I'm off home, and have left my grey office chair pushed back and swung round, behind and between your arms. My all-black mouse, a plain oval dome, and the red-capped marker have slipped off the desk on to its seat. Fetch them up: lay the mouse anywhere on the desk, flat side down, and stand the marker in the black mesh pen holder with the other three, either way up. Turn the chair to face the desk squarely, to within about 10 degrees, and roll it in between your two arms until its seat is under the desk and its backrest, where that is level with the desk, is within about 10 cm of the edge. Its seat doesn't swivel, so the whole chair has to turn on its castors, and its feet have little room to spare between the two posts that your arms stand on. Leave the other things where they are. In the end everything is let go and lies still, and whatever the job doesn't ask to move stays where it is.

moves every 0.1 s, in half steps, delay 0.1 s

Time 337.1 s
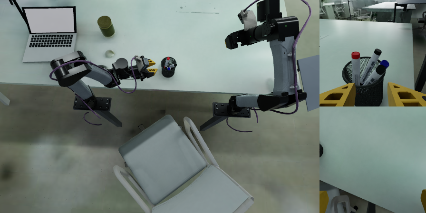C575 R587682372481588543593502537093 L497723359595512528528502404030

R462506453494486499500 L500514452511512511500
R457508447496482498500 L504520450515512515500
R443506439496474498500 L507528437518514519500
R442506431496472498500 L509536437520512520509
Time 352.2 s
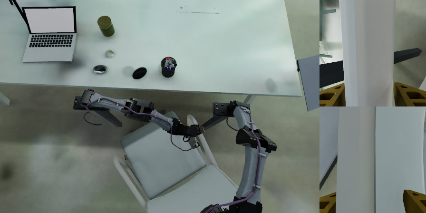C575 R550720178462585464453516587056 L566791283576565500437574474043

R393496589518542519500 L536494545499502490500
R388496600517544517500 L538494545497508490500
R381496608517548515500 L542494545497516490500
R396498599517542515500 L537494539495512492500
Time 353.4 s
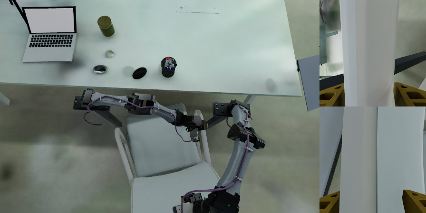C575 R527719192452584475478516596054 L572791288575564482434575491043

R406500624521540510500 L521494536498508494500
R399500633521544510500 L521492536498514494500
R414500622521540510500 L519494533496510494500
R420500619521538508500 L519492533496508494500
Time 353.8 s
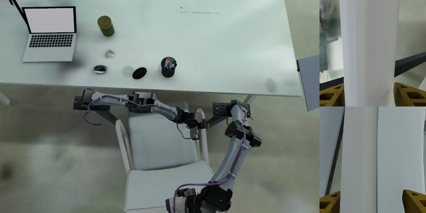C575 R519719197450584479486516598054 L573791290573564477433574496043

R415500632523540508500 L517494539498510494500
R410500644523542508500 L516492541496514494500
R425500633523538508500 L515494539496510494500
R433502628525536506507 L515492537498508494500
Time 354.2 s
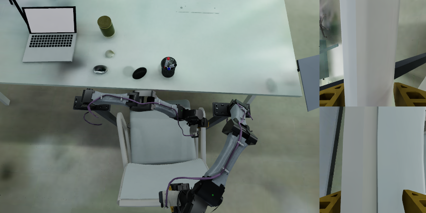C575 R512719204448584483494517598054 L573791291571564471433574501043

R440502644525534506500 L517492555498506494500
R447502655524532504500 L516492571498506496500
R458502640524528502500 L516492565
R464500625524526502500 L515492555
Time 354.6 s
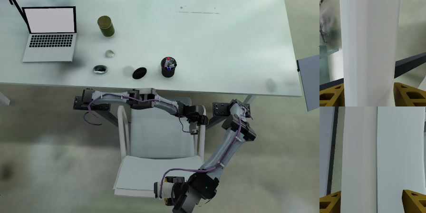C575 R507719211446583486500517599053 L573791296569564468433574505043

R472502619524524500500 L515492553
R484502614522518500500 L513492557496496496500
R495502585516512499500 L512492541494498497500
R503504560514508499500 L508494525494500499500
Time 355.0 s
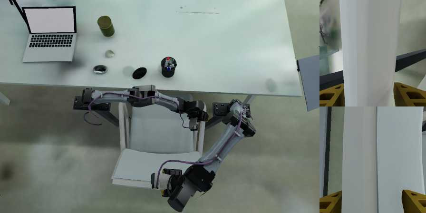C575 R505719219446584490505515599053 L573791301569565467433574506043

R506504542510506497500 L507494511492502499500
R505504538510504497500 L507494507492502499500
R507504530508502497507 L506494503492502499500
R510504525506502498500 L504492502490502499500
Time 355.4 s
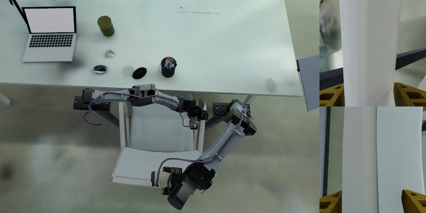C575 R505719220446584490505515599052 L573791302569565467434574506043

R512504519504500496500 L504492498490504499500
R513504513 L504494496490504501500
R517504509502498496500 L501494492490506501500
R518504502499496494500 L501492490488506501500
R518504502499496494500 L501494490488506501500
R516504505 L501494490488506501500
R515504507 L501494490488506501500
R515504507 L501494490488506501500
R515504507 L501494490488506501500
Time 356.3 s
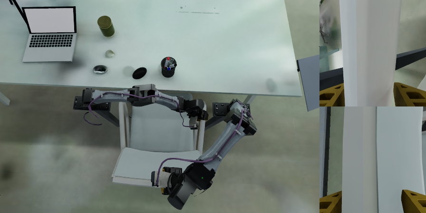C575 R505719220446584490505515599052 L573791302569565467433574506043

R515504507501498494500 L501494490490506501500
R515504507501498494500 L501494490490504499500
R513504507501498494500 L501494492492502499500
R513504507501498494500 L501494492494502499500
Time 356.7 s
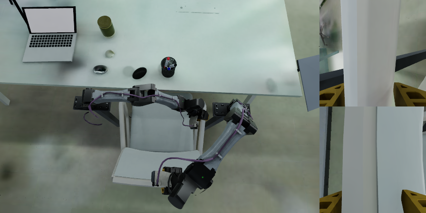C575 R505719220446583489505516599052 L573791302568564465433574506043

R511504507503500494500 L501494492494502499500
R511504507 L501494492494502499500
R509504507 L501494492
R508504505 L501494492
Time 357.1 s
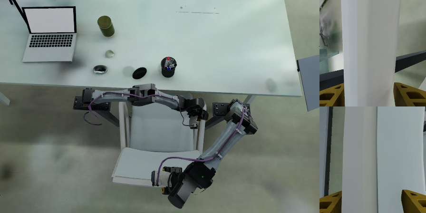C575 R505719220446583488504517599052 L573791302568564464433574506043

R508504505 L501494492
R508502505 L501494492
R508502505 L501494494
R508504505 L502494496
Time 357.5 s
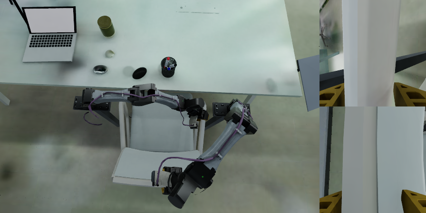C575 R505719220447584488504517599052 L573791302568563464434575506043

R506502505 L500494498
R504502506 L500494498
R502502506 L500496498
R502504506 L500496496
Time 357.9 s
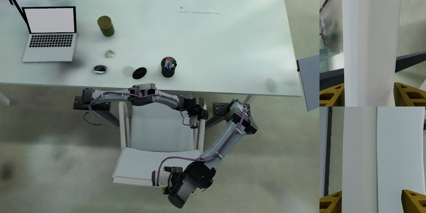C575 R506719220448584488504516599052 L573791303568563464434575505043

R500504504 L500496496
R500502504 L499496494
R500502504 L499496494
R500502504 L500496496
R498502504 L500496496
R498502504 L500496496
R498502504 L500496496
R498502504 L500496496500500500528
R498502504 L500496496500500500528
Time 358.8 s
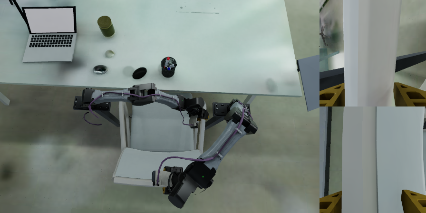C575 R506719220449585488504517599052 L573791302568562462434575503049

R498502504 L498502504508500501516
R496502502 L496514518516496505500
R494502502 L496518526518494504500
R496504502 L496518528516494505500
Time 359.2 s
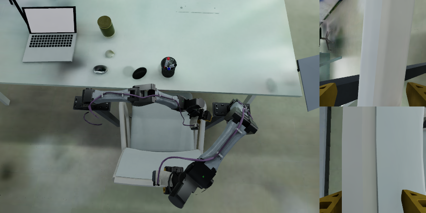C575 R507719220449585488504516599052 L574789299569558457435576500070

R496504502 L477502538516494505500
R496502502 L458484544512494505500
R490502527508502503500 L442464545508492505500
R486502551514506505500 L450442554506490498500
